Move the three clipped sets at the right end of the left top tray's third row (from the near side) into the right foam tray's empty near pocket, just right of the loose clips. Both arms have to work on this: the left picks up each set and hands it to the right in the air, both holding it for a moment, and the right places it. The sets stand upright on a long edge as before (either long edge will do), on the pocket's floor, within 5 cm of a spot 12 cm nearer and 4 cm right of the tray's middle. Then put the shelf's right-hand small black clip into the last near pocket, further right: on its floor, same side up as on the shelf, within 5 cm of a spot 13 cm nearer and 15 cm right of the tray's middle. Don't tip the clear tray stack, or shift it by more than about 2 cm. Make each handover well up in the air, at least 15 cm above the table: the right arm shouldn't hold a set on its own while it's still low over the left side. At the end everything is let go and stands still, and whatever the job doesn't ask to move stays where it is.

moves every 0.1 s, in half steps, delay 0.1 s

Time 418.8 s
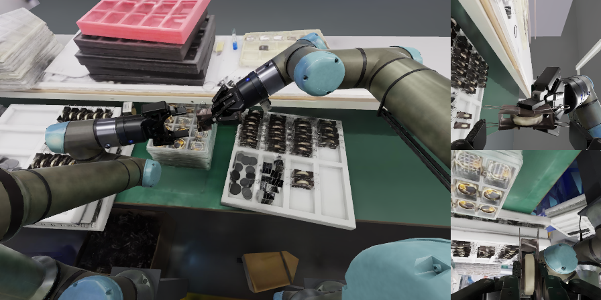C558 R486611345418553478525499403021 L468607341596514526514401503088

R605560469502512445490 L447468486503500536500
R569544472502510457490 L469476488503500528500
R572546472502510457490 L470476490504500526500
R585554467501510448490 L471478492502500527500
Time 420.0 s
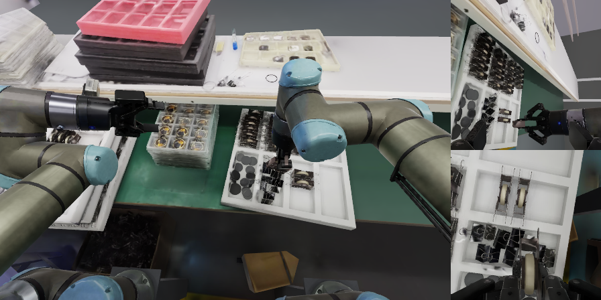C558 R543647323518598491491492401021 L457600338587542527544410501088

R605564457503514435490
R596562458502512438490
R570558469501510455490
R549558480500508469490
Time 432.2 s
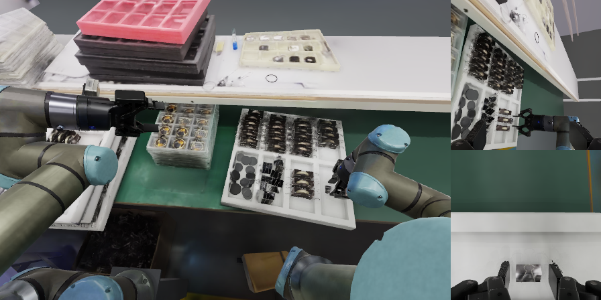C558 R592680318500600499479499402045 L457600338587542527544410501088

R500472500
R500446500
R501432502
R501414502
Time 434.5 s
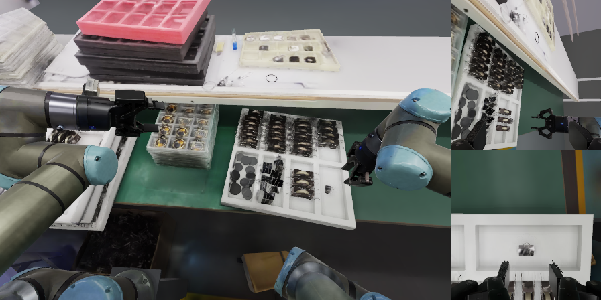C558 R592653318500600499479499402046 L457600338587542527544410501088

done
